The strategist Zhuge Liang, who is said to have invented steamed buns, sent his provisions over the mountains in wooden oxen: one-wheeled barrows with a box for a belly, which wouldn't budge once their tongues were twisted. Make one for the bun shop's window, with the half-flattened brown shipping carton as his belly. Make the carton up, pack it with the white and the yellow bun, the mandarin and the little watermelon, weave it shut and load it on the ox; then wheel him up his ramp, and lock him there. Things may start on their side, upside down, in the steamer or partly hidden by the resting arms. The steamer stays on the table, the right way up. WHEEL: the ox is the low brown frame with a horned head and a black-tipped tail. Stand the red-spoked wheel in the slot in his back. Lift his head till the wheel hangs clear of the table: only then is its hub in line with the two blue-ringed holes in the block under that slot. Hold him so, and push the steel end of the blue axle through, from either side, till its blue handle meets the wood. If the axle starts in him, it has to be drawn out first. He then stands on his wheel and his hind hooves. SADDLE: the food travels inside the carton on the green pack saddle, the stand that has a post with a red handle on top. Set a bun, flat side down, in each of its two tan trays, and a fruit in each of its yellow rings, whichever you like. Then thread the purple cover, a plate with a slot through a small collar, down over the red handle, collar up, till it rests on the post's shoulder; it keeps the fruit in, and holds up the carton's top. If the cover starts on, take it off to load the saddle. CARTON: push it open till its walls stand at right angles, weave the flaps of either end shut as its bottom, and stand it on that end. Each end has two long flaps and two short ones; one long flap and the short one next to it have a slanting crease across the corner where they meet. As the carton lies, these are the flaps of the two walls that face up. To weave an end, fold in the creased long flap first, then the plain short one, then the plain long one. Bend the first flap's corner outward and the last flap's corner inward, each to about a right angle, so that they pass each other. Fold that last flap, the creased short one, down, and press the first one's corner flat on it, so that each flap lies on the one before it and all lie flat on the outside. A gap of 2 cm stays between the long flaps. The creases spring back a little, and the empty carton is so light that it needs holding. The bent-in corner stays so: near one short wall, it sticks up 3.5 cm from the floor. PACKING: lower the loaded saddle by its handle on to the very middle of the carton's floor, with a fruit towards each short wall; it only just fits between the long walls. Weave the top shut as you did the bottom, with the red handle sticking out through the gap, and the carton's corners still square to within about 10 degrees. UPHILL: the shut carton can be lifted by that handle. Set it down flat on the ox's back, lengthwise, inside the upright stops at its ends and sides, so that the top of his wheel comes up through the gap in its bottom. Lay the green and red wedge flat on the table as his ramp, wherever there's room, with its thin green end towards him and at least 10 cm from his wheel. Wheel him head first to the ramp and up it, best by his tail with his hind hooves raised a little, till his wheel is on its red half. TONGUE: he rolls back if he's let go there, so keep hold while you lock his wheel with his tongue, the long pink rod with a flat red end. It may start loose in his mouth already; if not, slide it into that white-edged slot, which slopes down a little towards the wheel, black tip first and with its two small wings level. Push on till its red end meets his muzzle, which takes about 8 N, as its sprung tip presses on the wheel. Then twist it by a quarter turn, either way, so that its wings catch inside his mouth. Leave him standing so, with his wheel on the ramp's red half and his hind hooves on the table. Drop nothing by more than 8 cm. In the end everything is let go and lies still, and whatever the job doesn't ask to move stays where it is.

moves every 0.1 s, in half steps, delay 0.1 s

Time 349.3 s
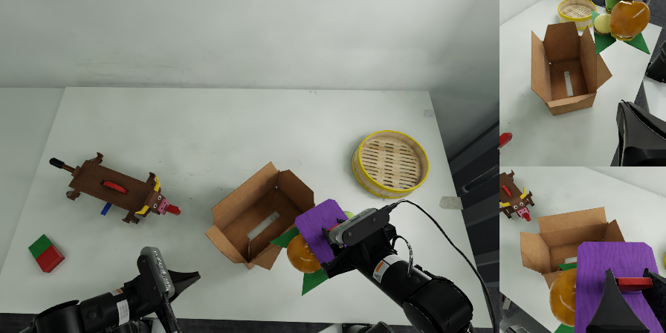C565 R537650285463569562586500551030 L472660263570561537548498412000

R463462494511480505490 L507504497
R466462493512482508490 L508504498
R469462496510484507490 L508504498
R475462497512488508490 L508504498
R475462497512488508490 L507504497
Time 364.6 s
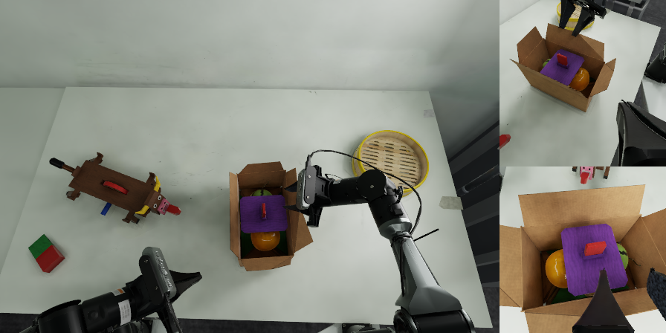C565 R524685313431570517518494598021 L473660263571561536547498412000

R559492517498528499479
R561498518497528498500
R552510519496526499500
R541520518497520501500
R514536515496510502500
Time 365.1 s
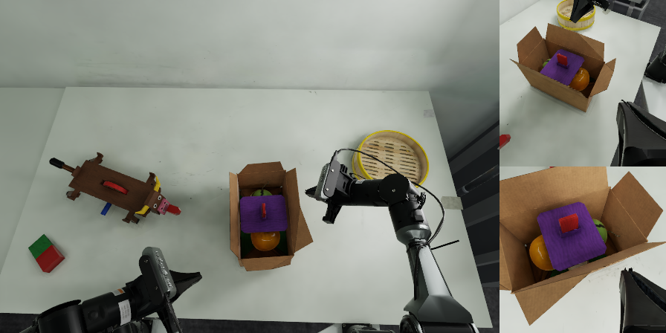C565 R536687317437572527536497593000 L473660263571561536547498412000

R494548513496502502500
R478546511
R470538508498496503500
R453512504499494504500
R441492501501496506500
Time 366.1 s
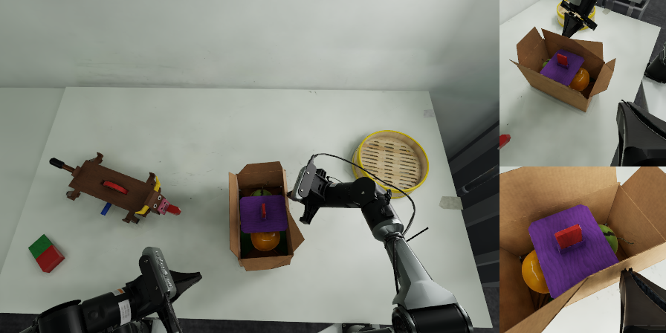C565 R521697318438574526537498593000 L473660263571561536547498412000

R445544498
R463536497
R476536496
R482536495
R485530494
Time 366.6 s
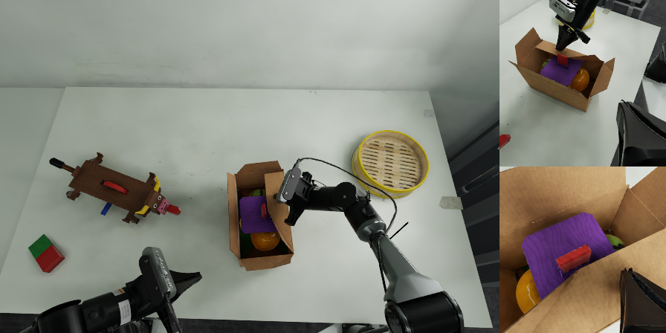C565 R515703319437572528539499592000 L473660263571561536547498412000

R487522494
R491506492
R494496491
R496484492
R497472493
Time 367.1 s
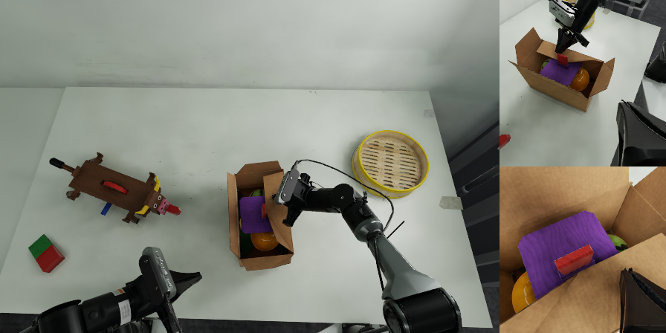C565 R514704319437572528539499592000 L473660263571561536547498412000

R498466492
R497460493
R497462498
R496466499505496503500
R496472499505498503500
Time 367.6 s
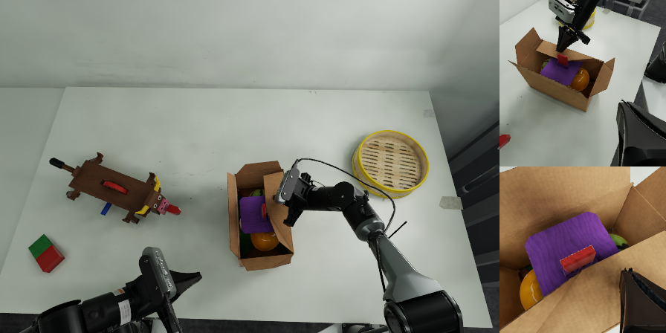C565 R514702318437573526538501592000 L473660263571561536547498412000

R496474499505498503500
R496474499
R496476499
R496476499
R496478499
R496478499
R496476499
R497478501
R497478501
R496478499
R496478499
R496478499
R496478499
R496478499
R496480499
R496484499
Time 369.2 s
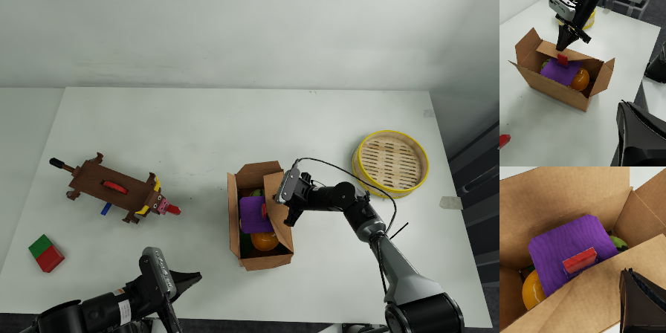C565 R514700318437573526538500593000 L473660263571561536547498412000

R497490501
R497494501
R499494502
R499494502
R499496502
R499496502
R499494502
R497496501
R497496501
R497496501
R499494502
R505488493498504499500 L505504513499498502500
R513482485497508498500 L510508524498496506500
R526472467495516494500 L519516550495490514500
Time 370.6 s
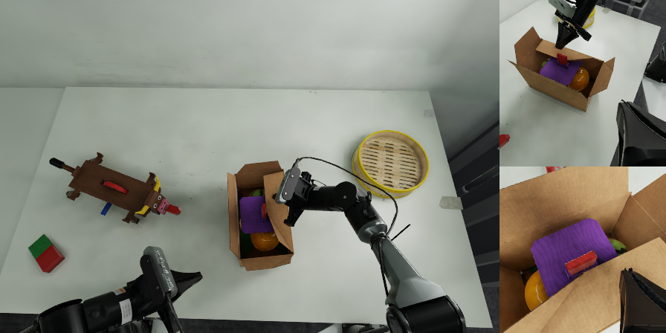C565 R514697317437572528539499592000 L474661264569563536548497412000

R537468453491524492500 L527516567493486517500
R530482460493518493500 L520508552495490511500
R532484457493520493500 L518508554495492511500
R539480451495524494500 L521512561493492514500
R542474446495528494500 L524512570491490516500
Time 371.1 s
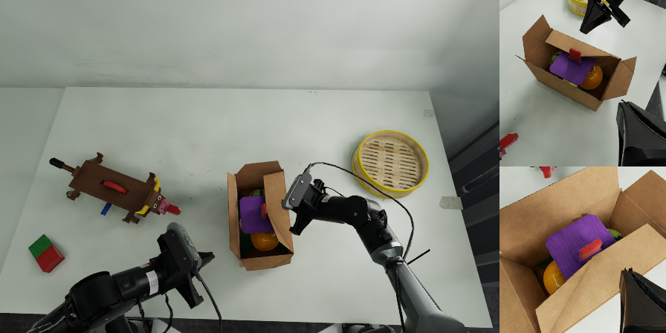C565 R521690309444575534552500586000 L479665277560571537554499416000

R545472446498530496500 L525518573491492516500
R545472446499530497500 L525520576490492515500
R544474448499532497500 L524518575491494513500
R543474449503532499500 L525518576492496512500
R543474452504530501500 L525518576493498510500
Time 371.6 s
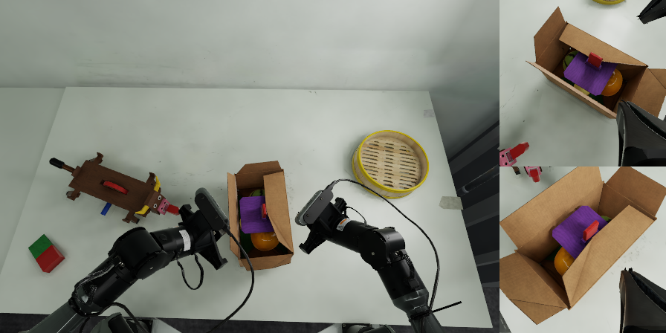C565 R529681298453575547569498573000 L486671293549580535559499419000

R543474452508530503500 L527516577493498507500
R532484468504520501500 L515508552494500505500
R529486472505520503500 L515508552
R532484468508520506500 L518510559498502503500
R535478461510524510500 L525514573497502505500
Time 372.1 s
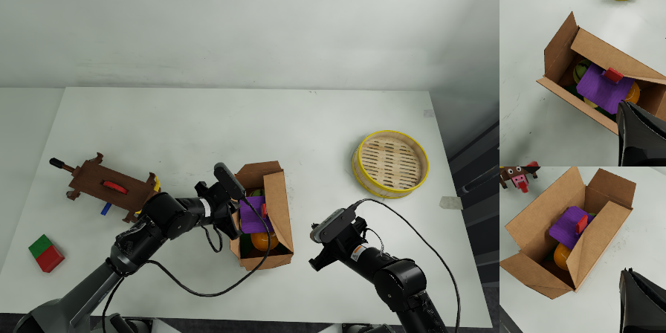C565 R535675290458570558580497561000 L492675306546583532559498419000

R527486472507518507500 L517510553
R524488480507516507500 L517510553
R522490479507514507500 L519508560497502501500
R523488477507514507500 L525510573498504499500
R520492485505510506500 L515508552
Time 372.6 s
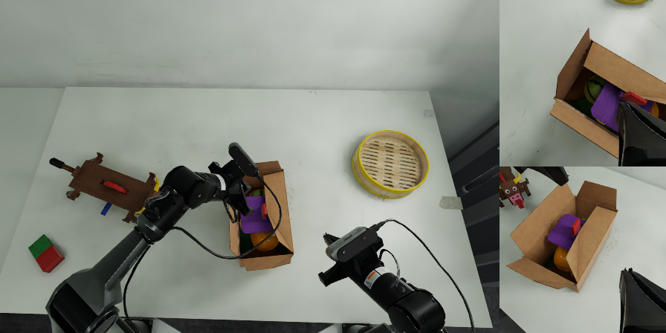C565 R540670283460562567586500551000 L498680320545584530558498418000

R517496490505508503500 L515508552500504500500
R513500492503506502500 L519506560501506498500
R511500491503508502500 L524508570504506498500
R508502496502506501500 L524514575505506496500
R507504500 L525514576505506496500
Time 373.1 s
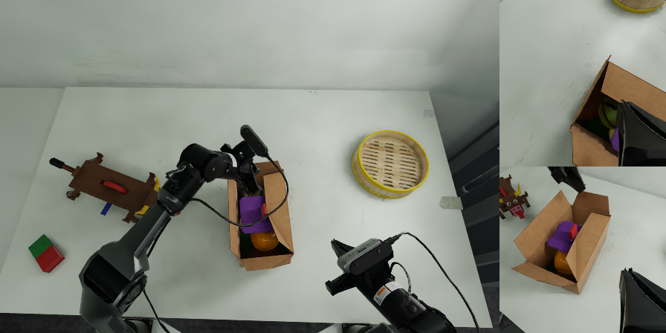C565 R542667280461558571588501547000 L503684333547583529555499416000

R507506505 L520508562505506496500
R505508503 L516514550505506496500
R502508504 L515518542505506496500
R501506503 L512524525
R501506503 L508524513
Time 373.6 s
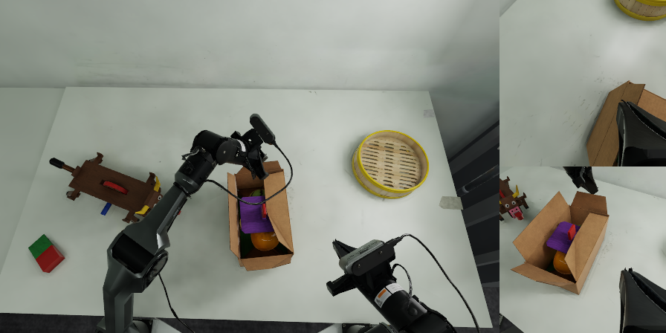C565 R543667280461558572589501546000 L508691344549582529551499414000

R502506504 L506514485
R502506504 L504508459
R502506504 L503506439
R502506504 L509506431
R502506504 L509520438
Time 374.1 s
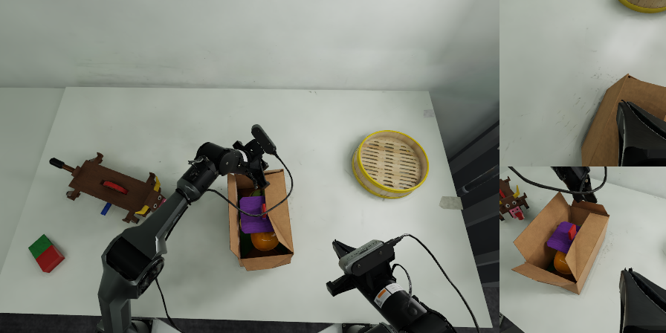C565 R542667280461558572588502547000 L509697337549582529551500414000

R502506504 L508532450
R502506504 L504536466
R502506504 L503536478
R502506504 L501520484
R501506503 L500508486
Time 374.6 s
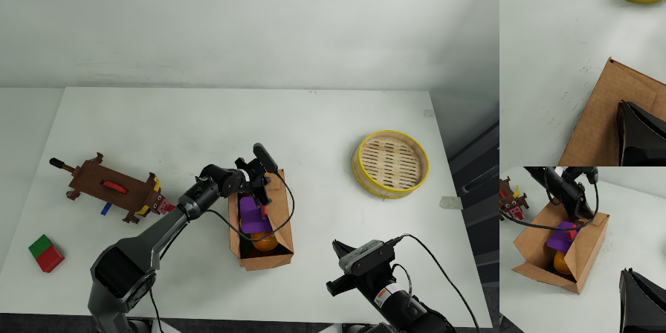C565 R543667280461558572588502547000 L510704331550580532553501415000

R501506503 L497492486
R501506503 L495480482
R502506504 L488464479497500501500
R502506504 L480450476497498501500
R502506504 L461440473502490497500
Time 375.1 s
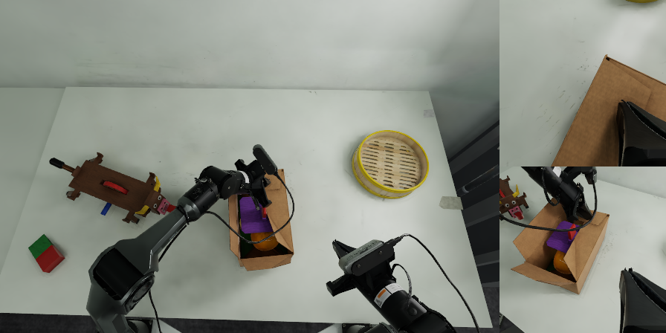C565 R543667280461558572588501547000 L509702329550581531553500415000

R501504503 L444438468505484493500
R501504503 L431438467508480491500
R501504503 L427438472511476488500
R501504503 L431440477512478489500
R501504503 L430440478512476489500
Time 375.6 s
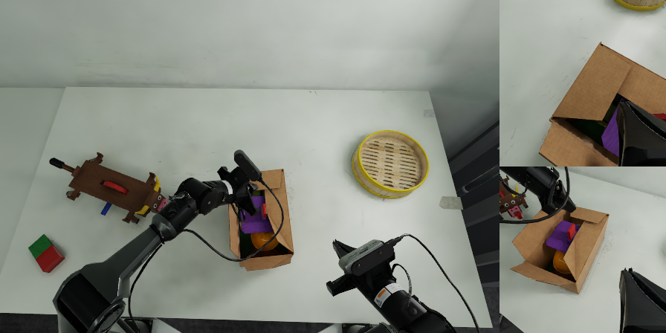C565 R543667280462558572589501546000 L498691321550577539562499422000

R501504503 L432444479512476489500
R501504503 L435448482511478491500
R501504503 L446456487510482492500
R501504503 L454464490509484494500
R501504503 L460468492509486494500
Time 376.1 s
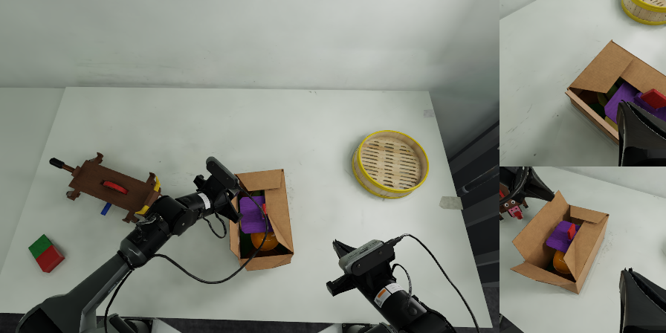C565 R543667280462558572589501546000 L488684317549572549572499430000

R501504503 L463472494506488495500
R501504503 L468474497506490495500
R501504503 L472478498506490495500
R501504503 L475480497507492497500
R501504503 L475480497507492497500
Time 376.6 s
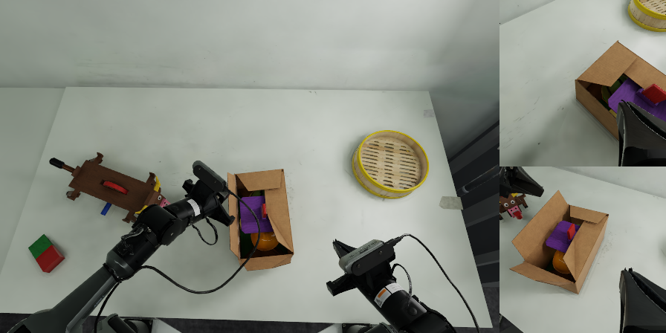C565 R543667280462558572589501546000 L483682315547570554576498435000

R501504503 L475478497507492497500
R501504503 L477478498507492497500
R499504502 L483482500507494497500
R499504502 L486484503506496499500
R501504503 L489486502
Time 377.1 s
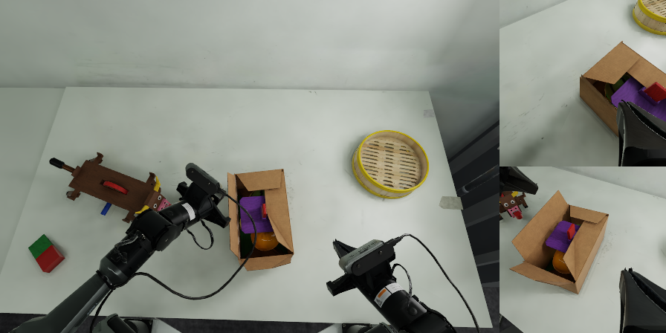C565 R543667280462558572588501547000 L481680314546569556578499437000

R501504503 L491486503
R501504503 L492486502
R501504503 L492486502
R501504503 L492486502
R501504503 L491486503
R501504503 L492486502
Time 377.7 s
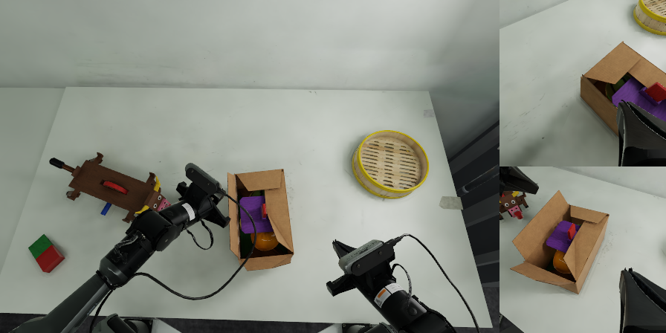C565 R543667280462558572588501547000 L481680314546569556578499437000

R501504503 L492486502
R501504503 L492486502
R501504503 L492486502
R501504503 L492486502
R501504503 L478488500506494495500
R501504503 L465492498507488493500
R501504503 L469512506507486493500
R501504503 L483530515509488494500
R501504503 L496548527508492496500
R501504503 L507558532507496497500
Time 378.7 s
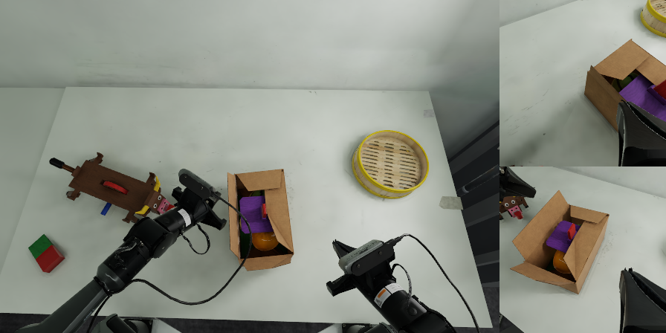C565 R543667280462558572588501547000 L478686315545565561582498442000

R501504503 L513556531
R501504503 L515546527
R501504503 L527520521503504499500
R501504503 L540500513503508499500
R501504503 L556488510503512499500
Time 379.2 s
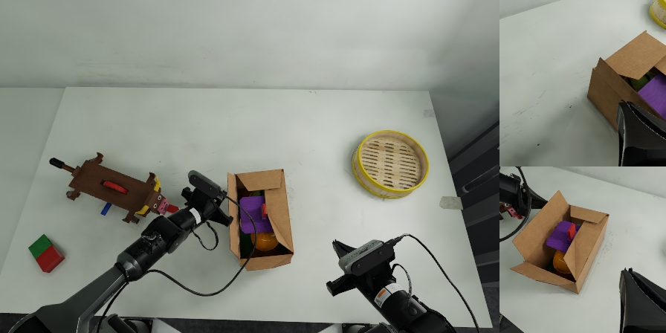C565 R543667280462558572588501547000 L482696319545566560581498442000

R501504503 L570482507504514498500
R501504503 L573496507504514498500
R501504503 L570510505504512498500
R501504503 L560526505504510498500
R501504503 L551538504504510498500
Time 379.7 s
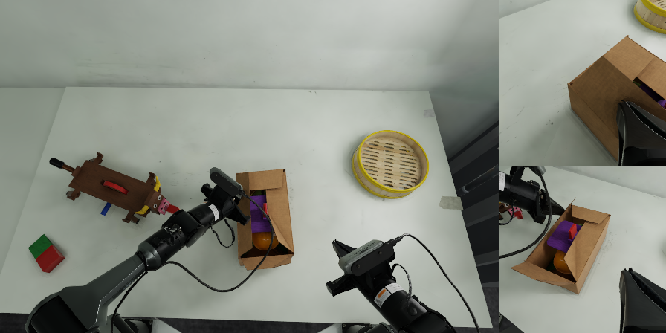C565 R543667280462558572588501547000 L494698321550565557576498436000

R501504503 L537538503504506498500
R501504503 L523536502
R501504503 L510528500
R501504503 L502522497
R501504503 L496506492497502505500
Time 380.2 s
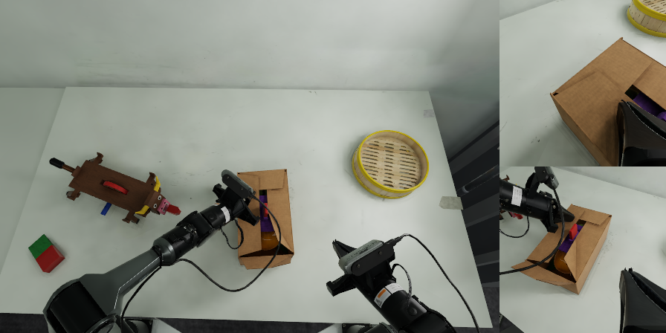C565 R543667280462558572588501547000 L500702322553561558575498434000

R501504503 L495494489497502505500
R501504503 L493480483495504507500
R501504503 L492466477494502505500
R501504503 L494460459497508505500
R501504503 L500456447498510503500
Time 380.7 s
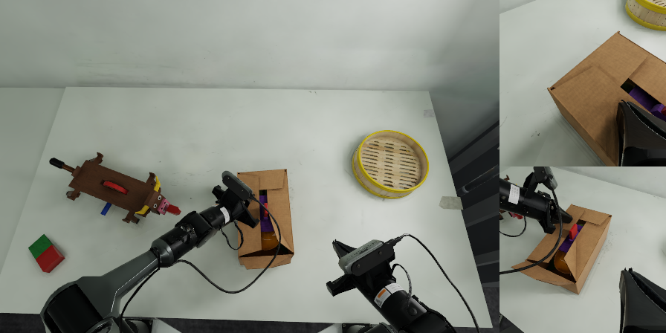C565 R543667280462558572589501547000 L499701319552565555574498432000

R501504503 L506458429498516503500
R501504503 L505466416495518507500
R501504503 L501474421495518507500
R501504503 L507484420495518507500
R501504503 L515490415493520507500
